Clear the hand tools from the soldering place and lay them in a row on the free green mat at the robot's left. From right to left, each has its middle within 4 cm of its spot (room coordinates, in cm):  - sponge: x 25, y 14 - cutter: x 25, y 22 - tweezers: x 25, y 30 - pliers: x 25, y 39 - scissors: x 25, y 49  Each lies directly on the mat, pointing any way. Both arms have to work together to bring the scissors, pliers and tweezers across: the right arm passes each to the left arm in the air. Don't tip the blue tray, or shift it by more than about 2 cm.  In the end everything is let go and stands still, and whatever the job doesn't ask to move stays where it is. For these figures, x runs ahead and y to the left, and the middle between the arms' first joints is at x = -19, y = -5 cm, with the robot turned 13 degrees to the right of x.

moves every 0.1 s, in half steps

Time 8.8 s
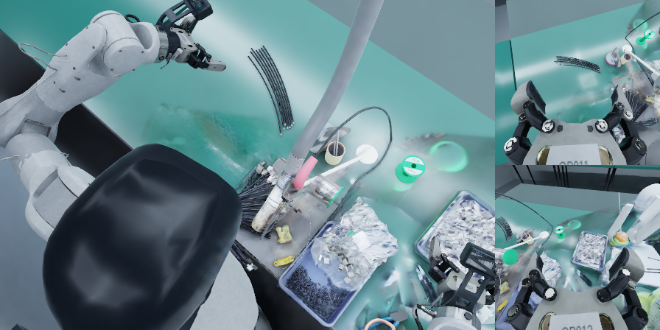C565 R607706299546527584587501452127e545754219 L481697415569557544552502415126e376706367

L505508474500508508460
L513516449499514516460
L516518438500518517460e480438503
L515518439502518518460e477424500
L509522442502516521460
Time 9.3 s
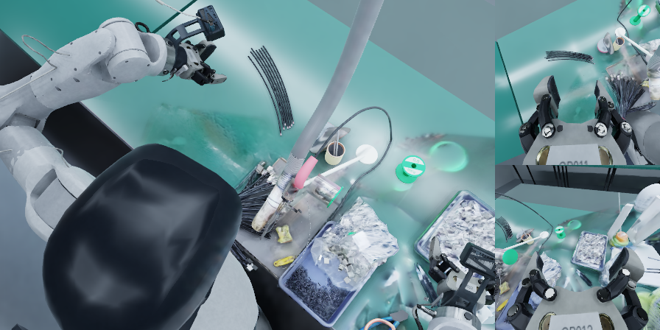C565 R607706299546527584587501452126e545754219 L484701401567566535540507409060e374695368

L513520440500516520474
L515518439500518520490e519472518
L515518439500518520500e533500526
L518516436500518517500
L519516438500518517500
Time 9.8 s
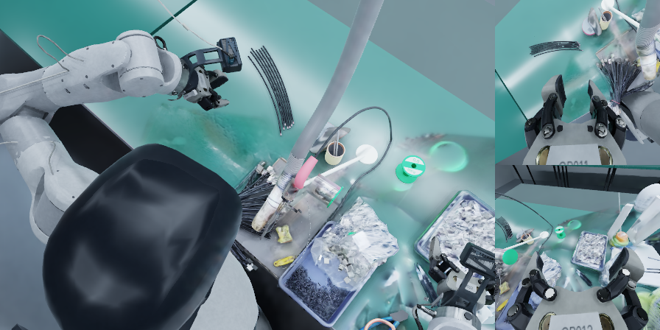C565 R607706299546527584587501452126e545754219 L487706386558578525524513404042e380691373

L519516438500520517500
L520514436499520516500e540478525
L518514436500518517500e530450521
L513516440502516518500
L515518439500518520500
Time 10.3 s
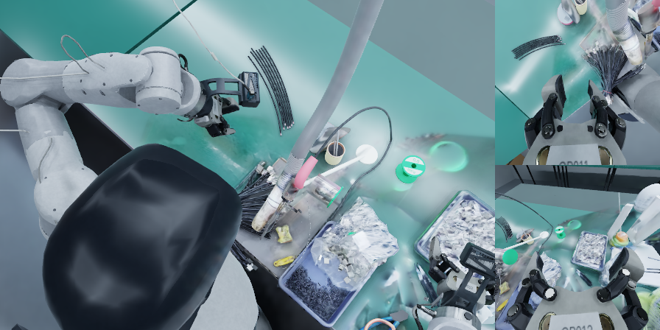C565 R607706299546527584587501452126e545754219 L491710369549586515506514401042e392686379

L515518439500518520500
L515518442502518518500
L513518440502518518500
L513518440500518520500
L515518442500518520500
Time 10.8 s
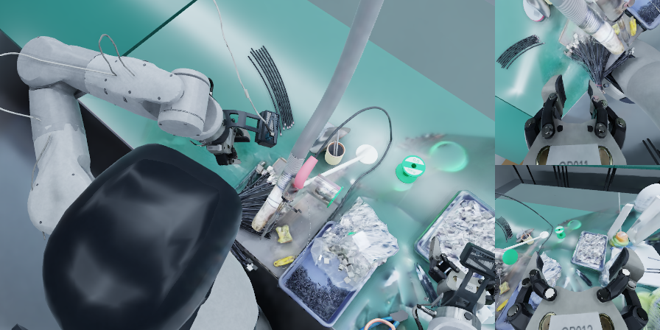C565 R607706299546527584587501452126e545754219 L495715353535593508487513402042e405674383

L515518442502516518500
L513518440502516518500
L513518440502518518500
L515518442500518520500
L515518442499518518500
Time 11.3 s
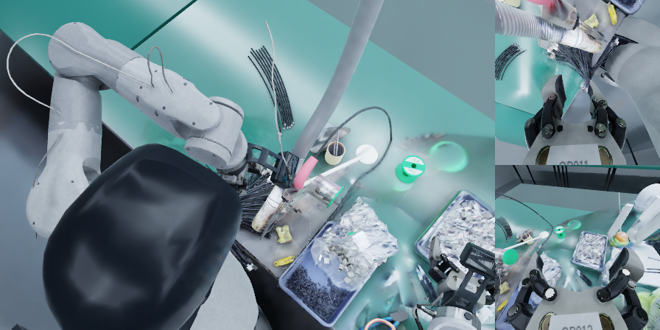C565 R607706299546527584587501452126e545754219 L498720338520598503469509405042e424665382

L515516442500516517500
L515518442502518518500e576458473
L518520445503520520500e577456466
L523524450506522520500
L525526449506522517500
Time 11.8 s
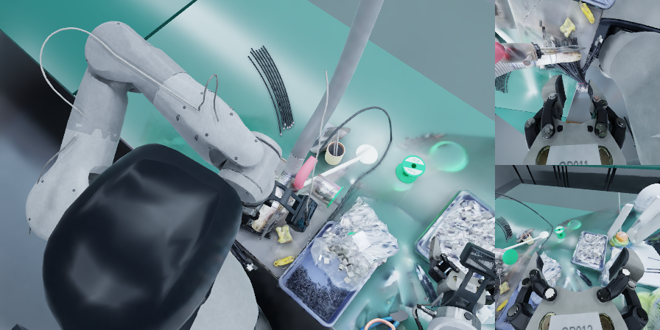C565 R607706299546527584587501452126e545754219 L503725323504600503451505413042e445657375

L526532453509526517500e583470447
L532536459512530517500e583466435
L538536475519532512500
L538538481520532511500
L535542490519532512500
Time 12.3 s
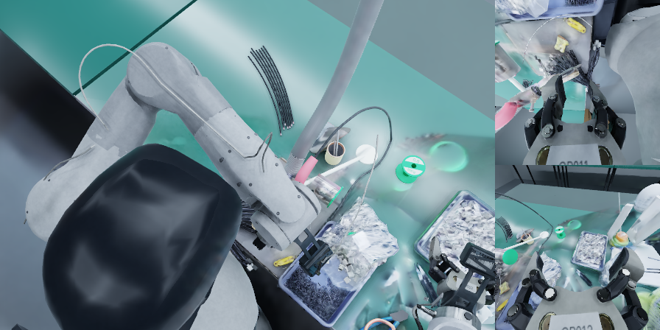C565 R607706299546527584587501452126e545754219 L511734315494598517428507431042e464654360

L535546495517532511500e554482430
L531552508516532513500e544480434
L529552525519530512500
L524556529516528513500
L520558528513528513500
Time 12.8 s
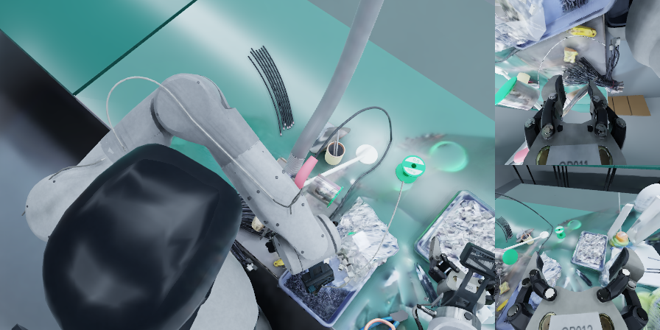C565 R607706299546527584587501452126e545754219 L519747318491594532410506457042e475654348

L514554525510522510500e523500459
L509548520506516508500e518490459
L507534527509514506500
L506518517506508503500
L500518508501504504500
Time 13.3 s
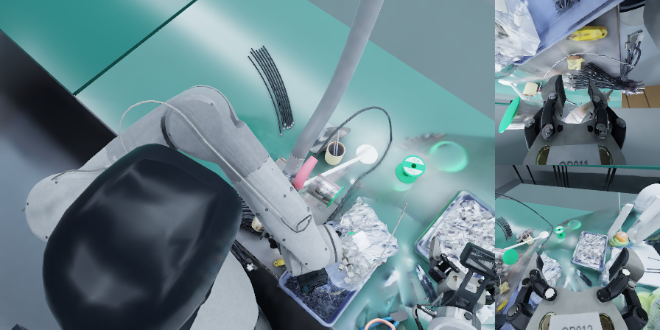C565 R607706299546527584587501452126e545754219 L521756322490592538405503469042e479655342

L503520508500504503500e505496483
L502520510500504503500e505494483
L502512513504504501500
L502512510501504501500
L500514506
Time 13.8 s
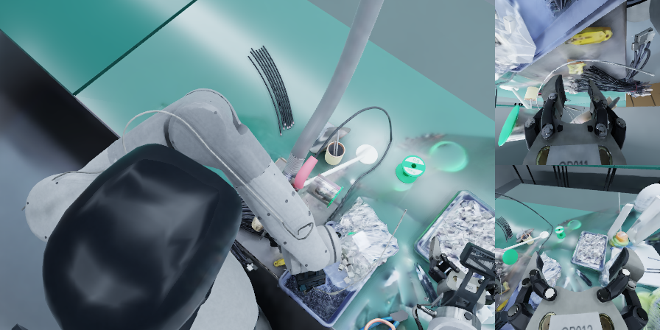C565 R607706299546527584587501452126e545754219 L521760324490592538404501473042e480656340

L502514507501504501500
L502514507
L500508503
hold
hold
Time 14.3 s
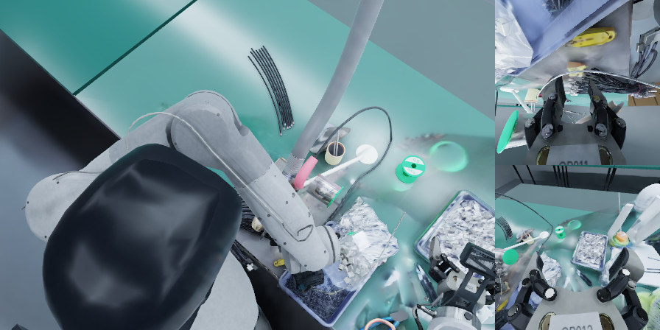C565 R607706299546527584587501452126e545754219 L521762325490592539403500475042e481657340

hold
L500512506
L500522511
L497524511
L497514506
L499512504
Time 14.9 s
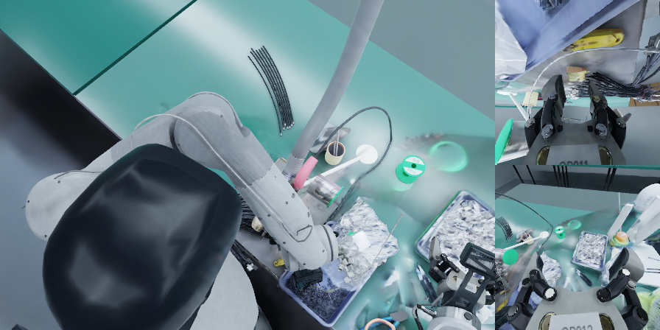C565 R607706299546527584587501452126e545754219 L521766327490592539403500475042e481659341

L500512506e502516513
L499514507e500518514
L499514504
L500512506
L499510507
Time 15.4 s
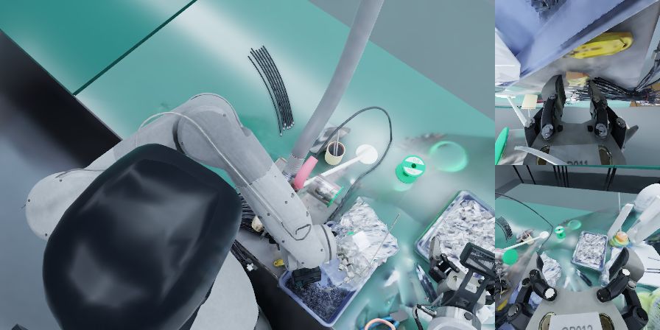C565 R607706299546527584587501452126e545754219 L521769328490592539403500475042e482662342

L499506504
hold
hold
hold
hold
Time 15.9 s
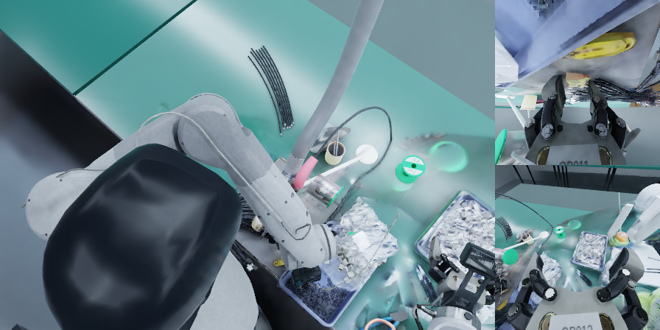C565 R607706299546527584587501452126e545754219 L521769328490592539403500475042e482662342

L499500501499500501495
L500500500499500501495
L500500500500500500492
L499500499500500500492
L499500499500500500492
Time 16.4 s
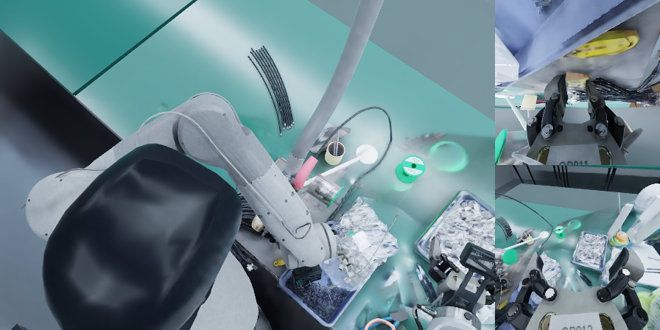C565 R607706299546527584587501452126e545754219 L521769329490592539403501474032e482662343

L499500499500500500492
L499500499499502501492
L499500499499502501492
L499500499500500500492
L499500499500500500492
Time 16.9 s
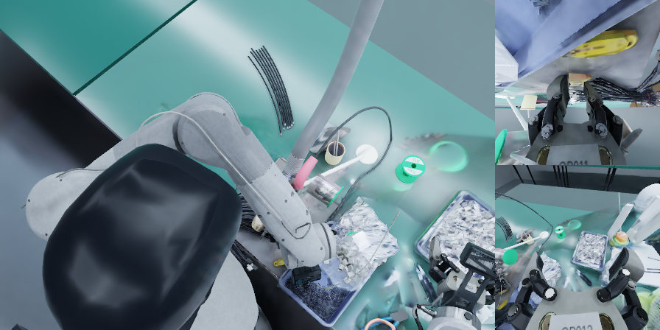C565 R607706299546527584587501452126e545754219 L521769329490592539403500475025e482662343

L500500500500500500495
L500500500500500500495
L500500500500500500506
hold
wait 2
L500500500500500500519
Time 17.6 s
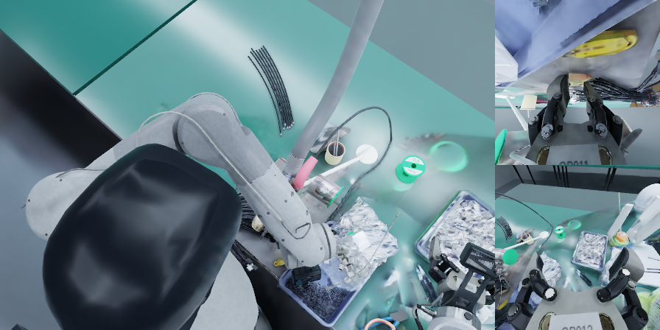C565 R607706299546527584587501452126e545754219 L521769329490592539403500475028e482662343

L500500500500500500519
L500500500500500500513
L500500500
hold
hold
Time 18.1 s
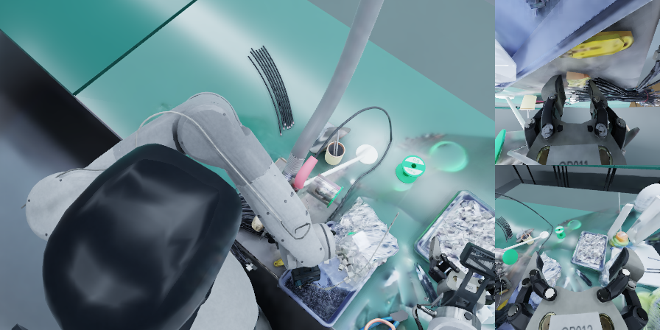C565 R607706299546527584587501452126e545754219 L521769328490592539403500475043e481662343

hold
L503500500504500493494
L506502503508500486494
L504500501504500490500
hold
hold
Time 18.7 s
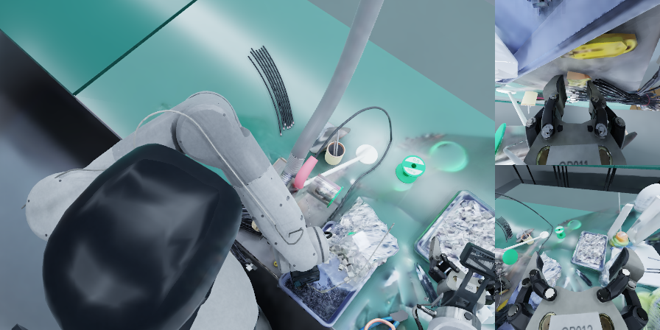C565 R607706299546527584587501452126e545754219 L521769328495591541403506475038e481661342

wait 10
L503502500500500500495
L503502500500500500495
L503502500501500499492
L503502500500500497492
L503502500499500499492
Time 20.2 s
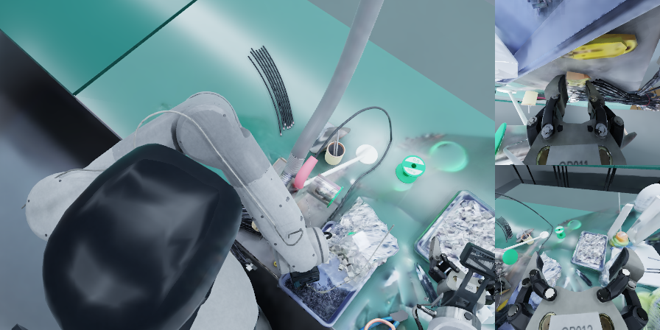C565 R607706299546527584587501452126e545754219 L521769328496591542403507475031e481661342

L503502500500500500492
L501502501500500500492
L500502500500500500492
L500502500500500500492
L500502500500500500495
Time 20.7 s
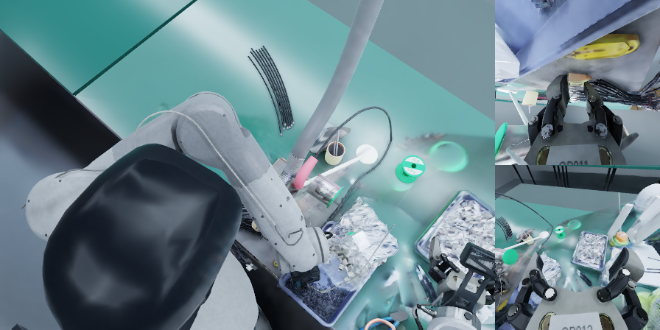C565 R607706299546527584587501452126e545754219 L521769328496591542403507475026e481661342

L500502500500500500506
hold
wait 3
L498500493494484500500
L497500489490470499500
L500500483489466497500
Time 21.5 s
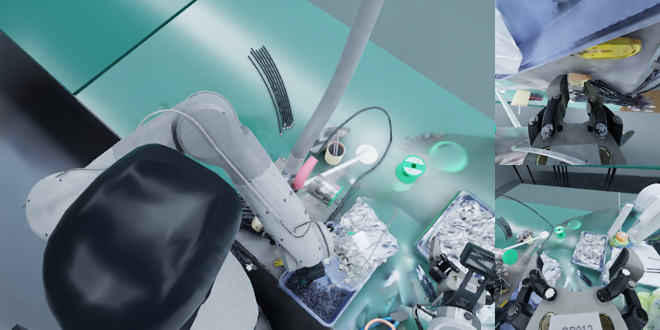C565 R607706299546527584587501452126e545754219 L521769328491592538408507461026e481662343

L501500479487466496500
L501500479489466494500
L501500479489466494500
L503500483491480497500
L503500483493482496500
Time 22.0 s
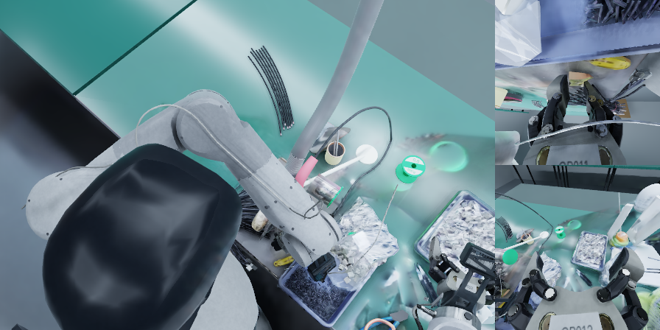C565 R607706299546527584587501452126e545754219 L520769325486595528422506438026e480664346

L501500482491472494500
L501500484491480497500
L503500491496494499500
L503500491
L501500493
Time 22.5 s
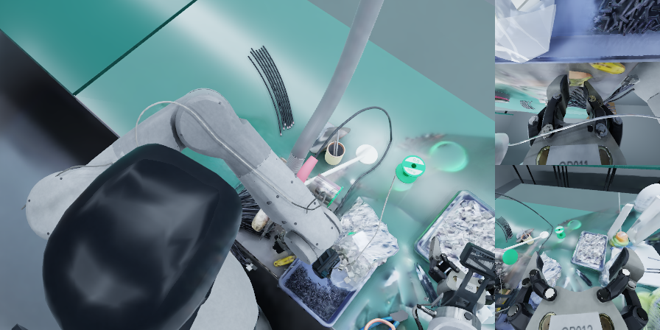C565 R607706299546527584587501452126e545754219 L520769323484596524429506430026e480664347

L501500493
L501500493
L503500494
hold
hold
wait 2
